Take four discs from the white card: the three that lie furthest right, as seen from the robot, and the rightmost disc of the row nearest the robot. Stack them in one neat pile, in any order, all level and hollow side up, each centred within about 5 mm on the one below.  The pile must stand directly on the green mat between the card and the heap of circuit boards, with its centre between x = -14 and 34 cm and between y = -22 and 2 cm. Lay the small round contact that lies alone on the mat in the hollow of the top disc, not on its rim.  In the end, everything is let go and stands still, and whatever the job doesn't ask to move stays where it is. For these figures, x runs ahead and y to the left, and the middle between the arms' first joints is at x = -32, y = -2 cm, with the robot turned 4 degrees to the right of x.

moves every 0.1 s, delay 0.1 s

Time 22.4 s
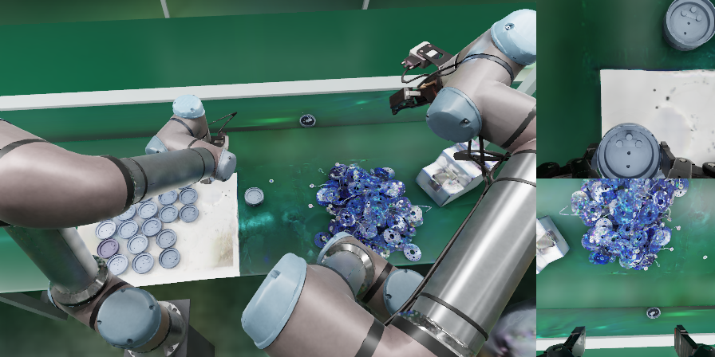C556 R584637392493589546400496492087 L450725404500600500507500400064

L578498451
L575498453
L560499462
L547499470
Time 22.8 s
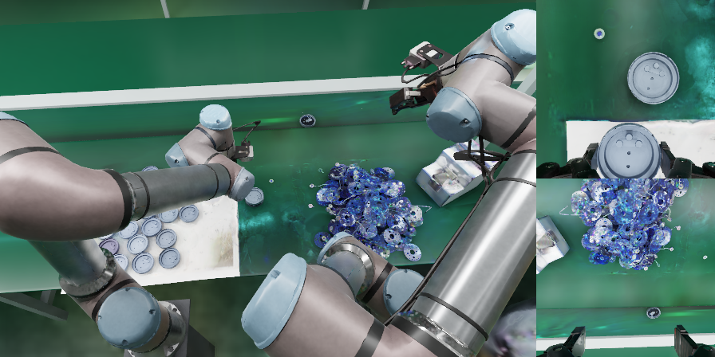C556 R584637392493589546400496492087 L468725394500600500507500400064

L530499481
L518499488
L509499494
L505499497
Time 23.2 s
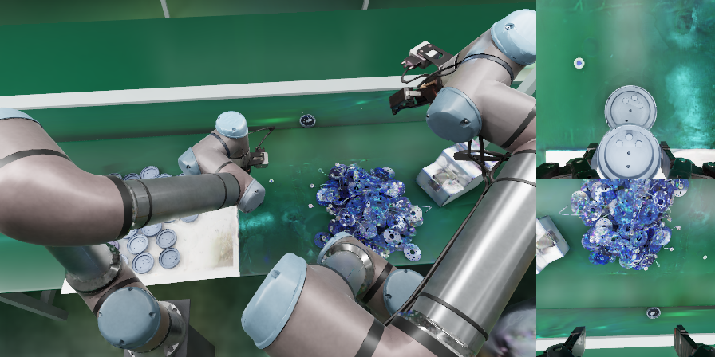C556 R584637392493589546400496492087 L477725389500600500507500400064

L502499498
hold
hold
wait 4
L504500501
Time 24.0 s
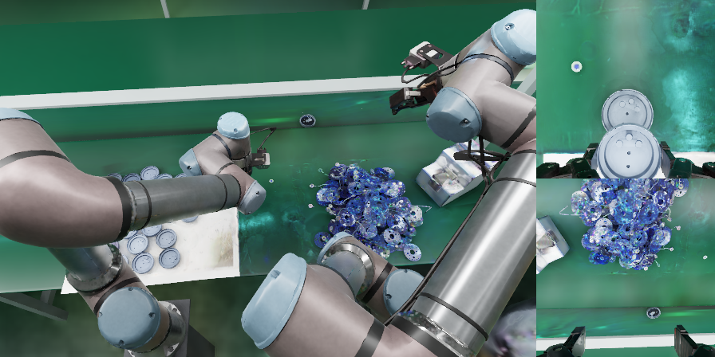C556 R584637392493589546400496492087 L478725388500600500507500400064

L508500501
L518503501
L527505502
L528511501
L526516502
L519517501
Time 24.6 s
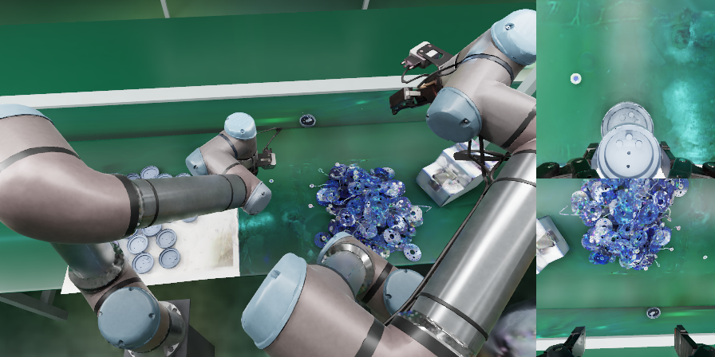C556 R584637392493589546400496492087 L483726388500600500507500400064

L512516501
L507511501
L504507501
L502505500500500500515
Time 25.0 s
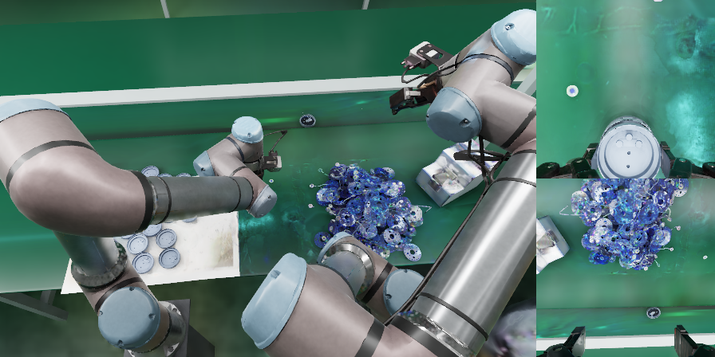C556 R584637392493589546400496492087 L487729389500600500507500400064

L501503500500500500515
L501502500500500500515
L500502500500500500515
L500501500500500500514
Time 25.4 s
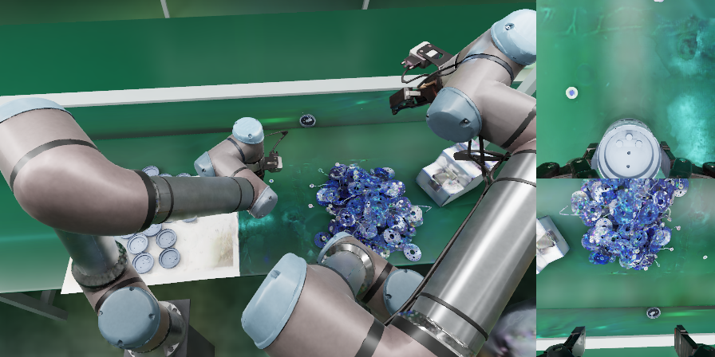C556 R584637392493589546400496492087 L487730389500600500507500400072

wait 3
L500496500
L500492500
L495484496500501500500
L490476492500503500500
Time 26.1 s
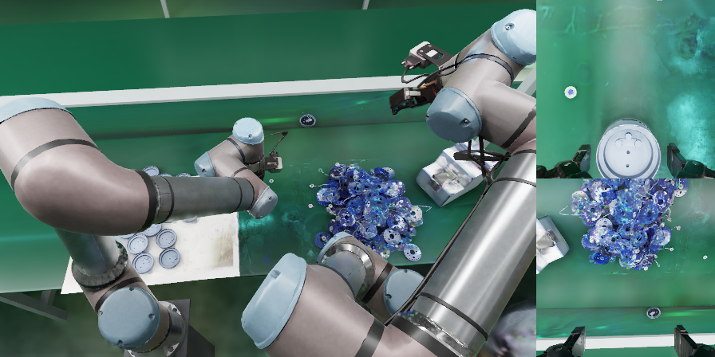C556 R584637392493589546400496492087 L487730389500600500507500400079

L475477481500507500500
L461481470500512500500
L442488455500517500500
L429493445500521500500
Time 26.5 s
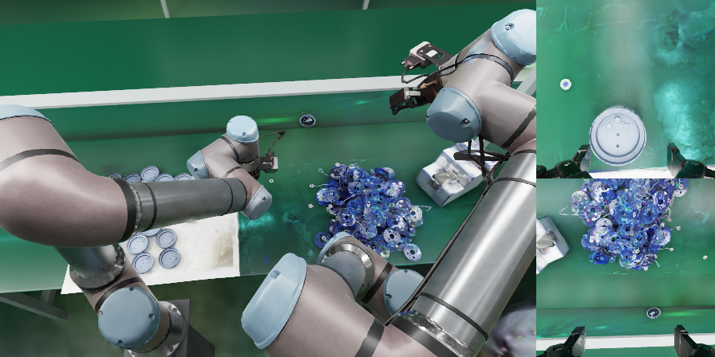C556 R584637392493589546400496492087 L482725384500600500501500400079

L419497438500523500500
L414499433500525500500
L411500431500526500500
L410502430500526500500
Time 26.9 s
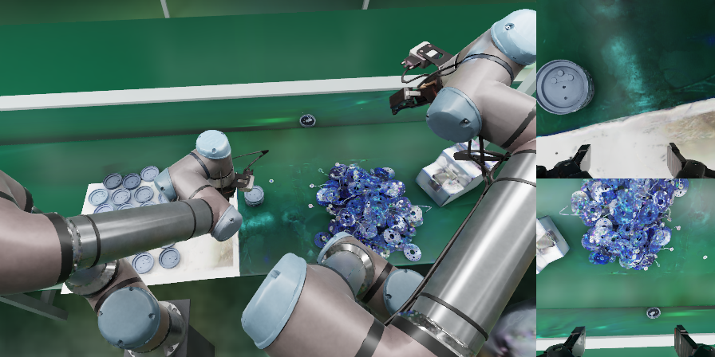C556 R584637392493589546400496492087 L465723370500600500483500401079

L410504430500526500500
L410506430500526500500
L416507434500525500500
L421508439500523500500
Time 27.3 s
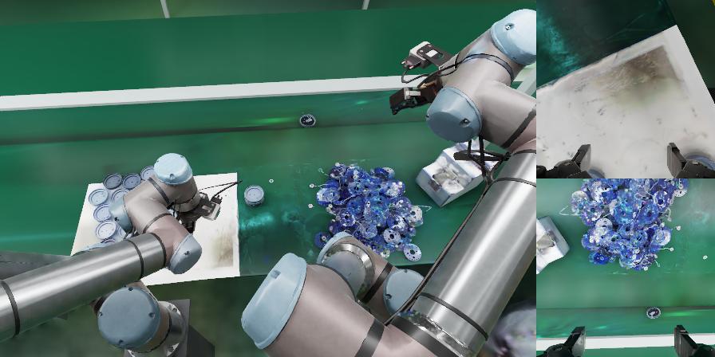C556 R584637392493589546400496492087 L444723352500600500462500408079

L437508451500519500500
L452507462500514500500
L469505476500509500500
L482503486500505500500
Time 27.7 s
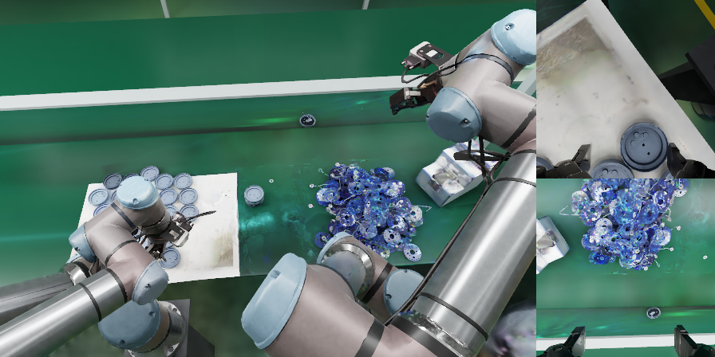C556 R584637392493589546400496492087 L428725339500600500447500415079

L490502493
L495501496
L497500498
hold
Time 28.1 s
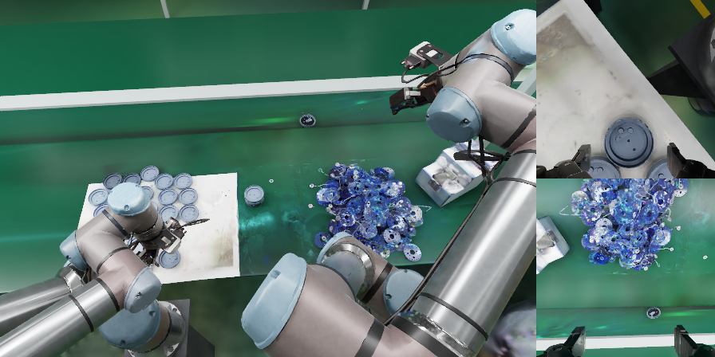C556 R584637392493589546400496492087 L425726336500600500444500417079

hold
hold
hold
hold
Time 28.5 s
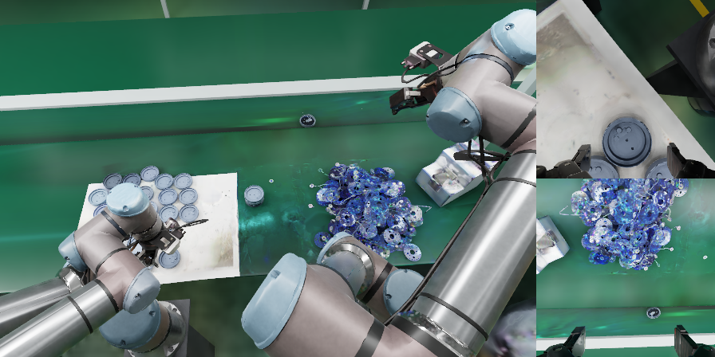C556 R584637392493589546400496492087 L425726336500600500444500417079

hold
L501503501
L501506501
L500514501
L500521501
L499527500
L500531500
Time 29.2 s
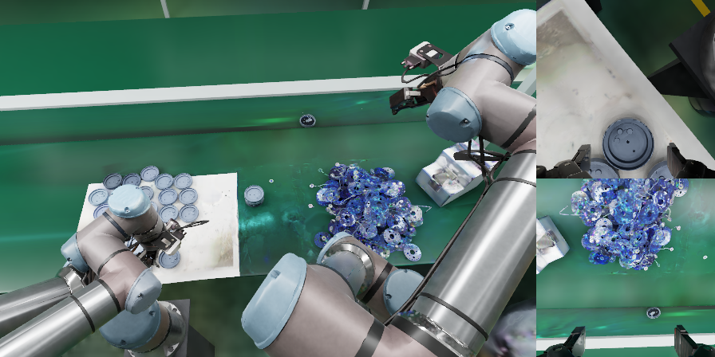C556 R584637392493589546400496492087 L425728336500600500444500417079

L500528500
L500524500
L500516500
L500510500
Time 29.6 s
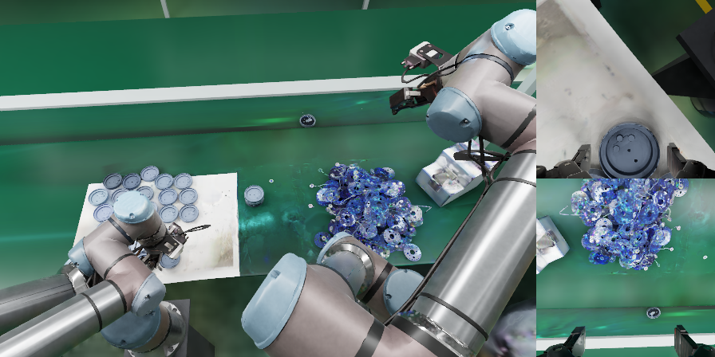C556 R584637392493589546400496492087 L425735336500600500444500417079

L500505500500500500460
L499501500500500500460
L499500500500500500460
hold
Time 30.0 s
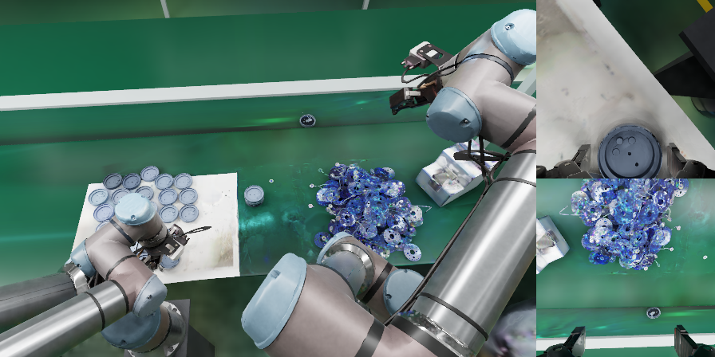C556 R584637392493589546400496492087 L425737336500600500444500417073

L500500500500500500460
L500500500500500500460
L501500500500500500460
L501490500500500500460
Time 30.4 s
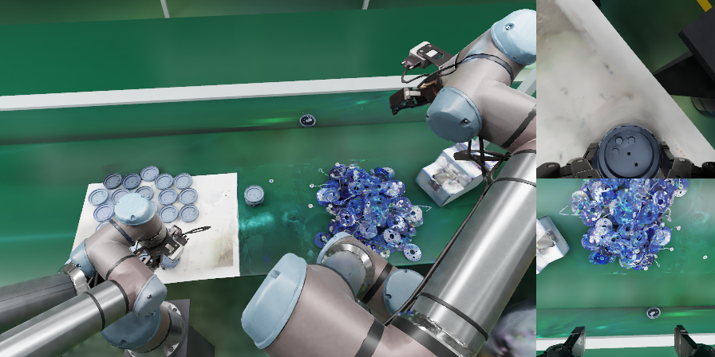C556 R584637392493589546400496492087 L424737336500600500444500417063

L501481500
L502463501
L503449502
L512453511500496500490
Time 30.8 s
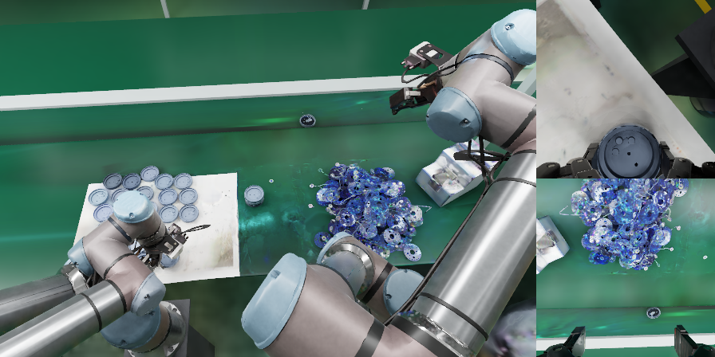C556 R584637392493589546400496492087 L425733336500600500445500417063

L521461518500492500490
L539474534500485500490
L554485547500479500490
L568492559500474500490
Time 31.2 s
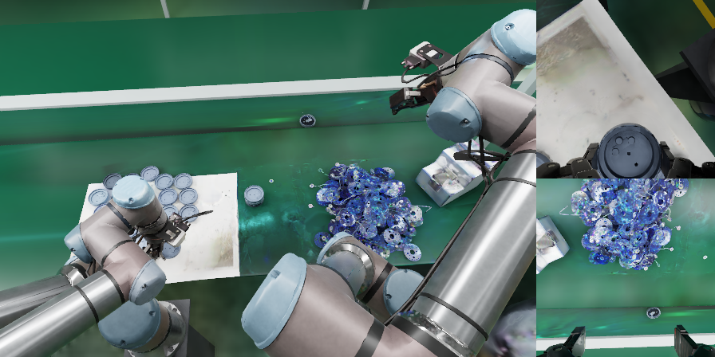C556 R584637392493589546400496492087 L429723340500600500450500414063

L577497567500470500490
L582500571500468500490
L585501574500467500490
L587502575500467500490
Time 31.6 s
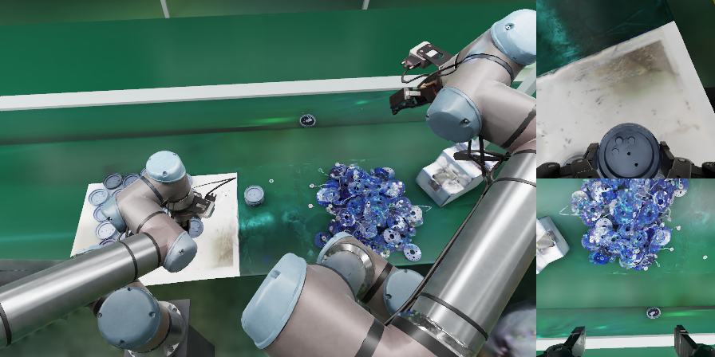C556 R584637392493589546400496492087 L445721356500600500471500404063

L587502576500467500490
L582503571501469499490
L577503566501471499490
L561503552500477500490
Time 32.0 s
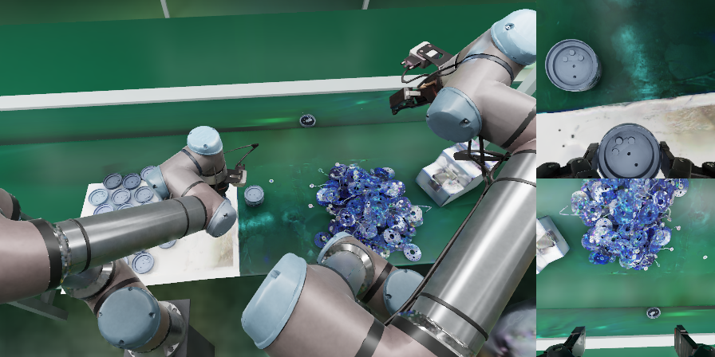C556 R584637392493589546400496492087 L465721375500600500498500400063

L548502541500482500490
L531501526500488500490
L519501516500493500490
L510501508500496500490
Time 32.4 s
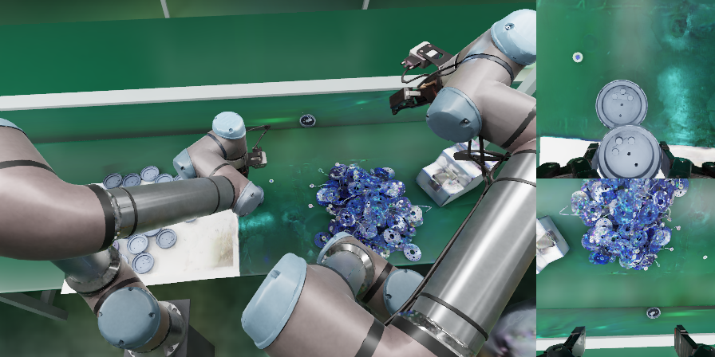C556 R584637392493589546400496492087 L477721386500600500515500401063

L505501504
L503501502
L502500501
hold
